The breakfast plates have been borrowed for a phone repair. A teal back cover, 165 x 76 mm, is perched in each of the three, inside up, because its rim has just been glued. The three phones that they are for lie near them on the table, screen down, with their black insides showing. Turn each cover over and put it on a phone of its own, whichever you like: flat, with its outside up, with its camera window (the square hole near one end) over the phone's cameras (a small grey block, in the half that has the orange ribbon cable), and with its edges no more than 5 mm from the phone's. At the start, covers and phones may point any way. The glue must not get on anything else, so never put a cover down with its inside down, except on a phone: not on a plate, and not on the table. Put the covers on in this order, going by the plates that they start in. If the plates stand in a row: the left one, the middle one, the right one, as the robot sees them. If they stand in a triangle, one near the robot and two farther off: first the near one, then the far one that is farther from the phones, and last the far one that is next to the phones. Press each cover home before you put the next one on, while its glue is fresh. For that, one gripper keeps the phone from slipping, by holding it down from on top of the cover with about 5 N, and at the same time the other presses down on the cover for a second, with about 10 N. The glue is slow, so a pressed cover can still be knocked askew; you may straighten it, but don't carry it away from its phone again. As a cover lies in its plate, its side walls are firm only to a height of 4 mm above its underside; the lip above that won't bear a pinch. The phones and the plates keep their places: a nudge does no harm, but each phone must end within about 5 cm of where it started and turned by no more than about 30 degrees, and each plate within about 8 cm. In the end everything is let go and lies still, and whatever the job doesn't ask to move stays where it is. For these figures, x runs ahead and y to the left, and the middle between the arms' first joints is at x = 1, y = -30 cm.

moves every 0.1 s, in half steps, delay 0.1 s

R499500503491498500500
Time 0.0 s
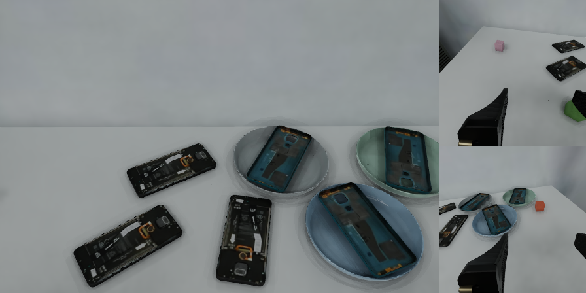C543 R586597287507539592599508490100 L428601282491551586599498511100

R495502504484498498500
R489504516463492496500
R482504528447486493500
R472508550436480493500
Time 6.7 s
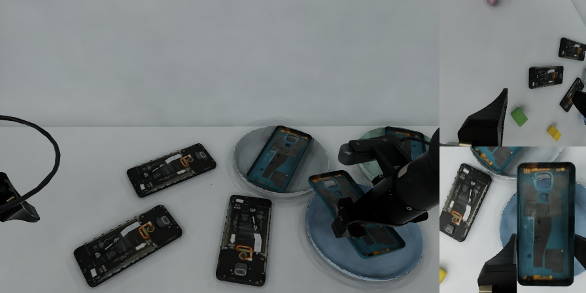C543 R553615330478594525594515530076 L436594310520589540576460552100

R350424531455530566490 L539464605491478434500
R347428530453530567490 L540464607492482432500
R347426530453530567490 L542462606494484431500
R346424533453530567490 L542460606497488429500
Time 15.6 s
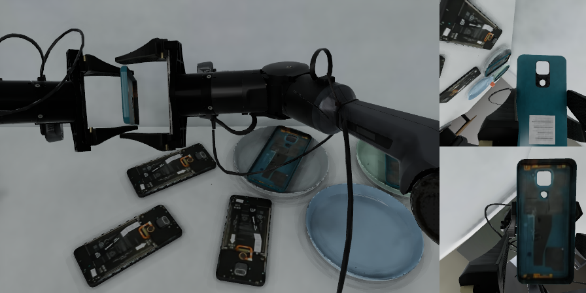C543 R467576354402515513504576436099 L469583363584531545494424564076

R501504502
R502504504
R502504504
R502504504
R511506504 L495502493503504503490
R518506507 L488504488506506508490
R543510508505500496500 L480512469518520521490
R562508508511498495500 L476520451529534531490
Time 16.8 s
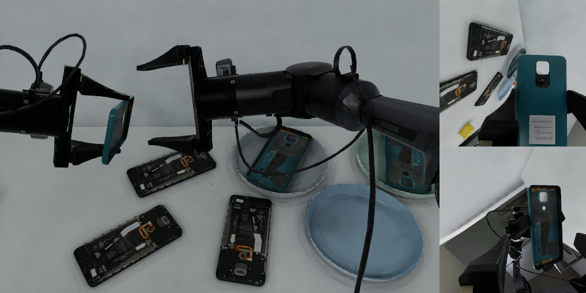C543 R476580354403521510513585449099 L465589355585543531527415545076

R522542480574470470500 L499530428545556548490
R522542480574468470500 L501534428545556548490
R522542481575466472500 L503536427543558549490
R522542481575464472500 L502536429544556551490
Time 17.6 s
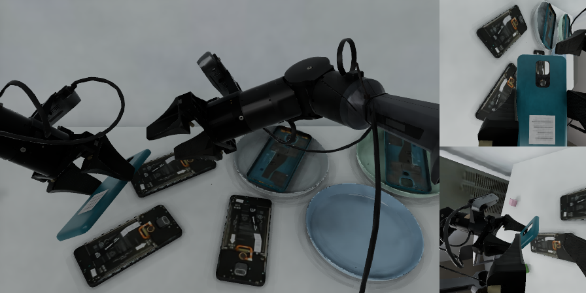C543 R481593347411546500543583535059 L465599334566574513574438473076

R516540476568450477460 L491538440548554551490
R516542476568448475472 L492538442548554551490
R516540476567446477488 L492540447546552550490
R515540478567444477500 L492540451545550548490
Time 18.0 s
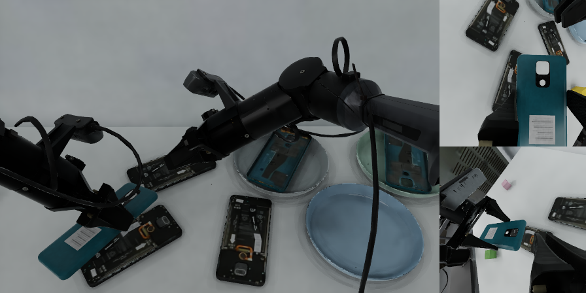C543 R483599343419558496537558573008 L465605324549586515572469438076

R515538480563442479500 L495542469537540539490
R515540480561442480500 L499542487528530529490
R512536484556446482500 L502540505519518518490
R511534486550450485500 L504540514512510512490
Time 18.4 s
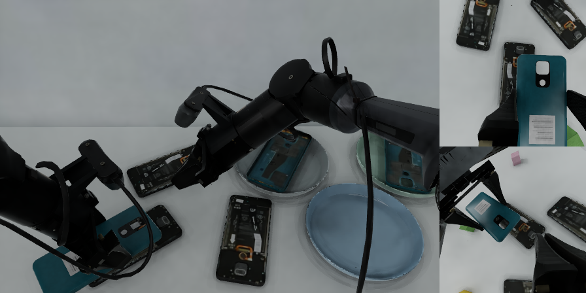C543 R485605340428569492514526596006 L465611319536591522560495421076

R510528489538458488500 L503536512505506507490
R509526490530464489500 L503532507
R508520494520476491500 L501520502
R505516496515484494500 L500514500
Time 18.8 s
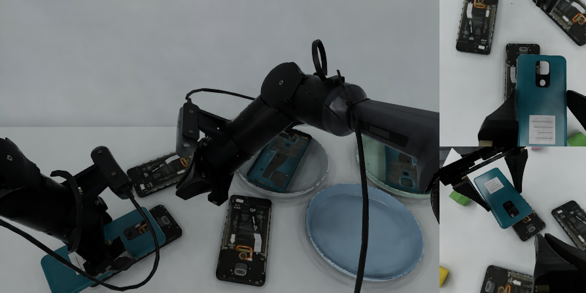C543 R487609337434575491492505600006 L466616321534591524557500418076

R502510499507490497500 L499508498
R503506501504496498500 L499508498
R501504502 L499508498
R502504504 L499508498
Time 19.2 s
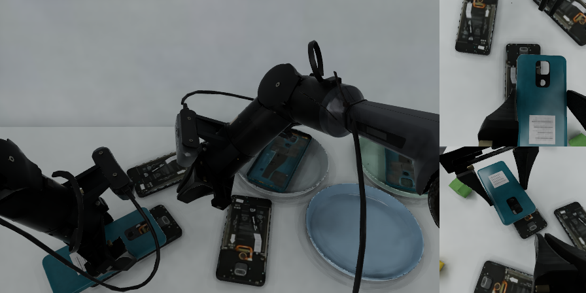C543 R487610337436576490486501599006 L466616321534591524557500418076

R502504504 L499508498
R501504502 L499508498
R501504502 L499506498
R501504502 L500504496
R501506502 L500504496
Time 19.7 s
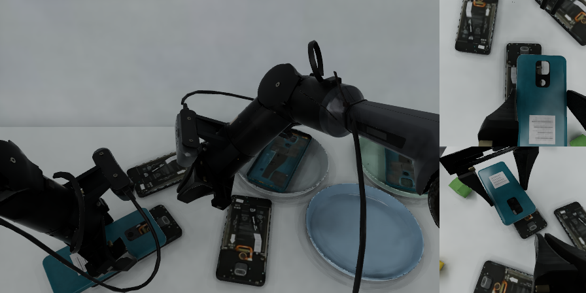C543 R487610337436576490486501599006 L466617322534591524557500418076

R502504504 L501502497
R501504502
R501504502
R502504504
R501504502 L503506507
R501504502 L506512515
R501504502 L512520532500498500490
R501504502 L517522549502496499490
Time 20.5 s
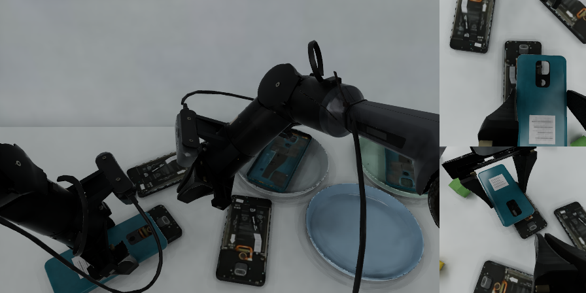C543 R487610337436576490486501599006 L466619321534591522557499418076

R501504502 L518520547
R501504502 L515518535
R501504502 L510512522
R501504502 L507506516
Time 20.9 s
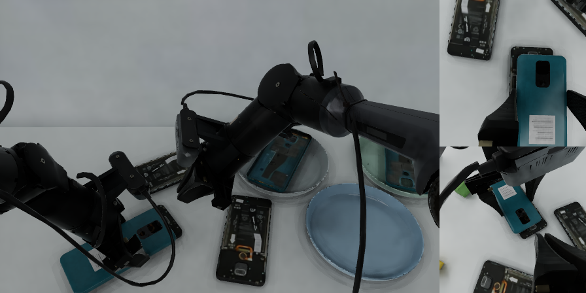C543 R487610337436576490486501599006 L468624327533592523559499419076

L506500515
L506496513
L503492512
L502492510
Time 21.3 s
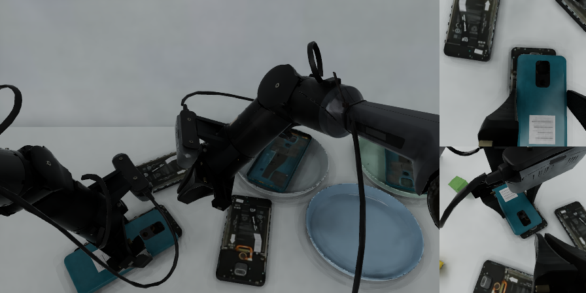C543 R487611337436576490486501599006 L469625327533592523559499419076

L502492510
L502492510
L502492510
L502492510
L501494508
L501496506
L500498504
hold
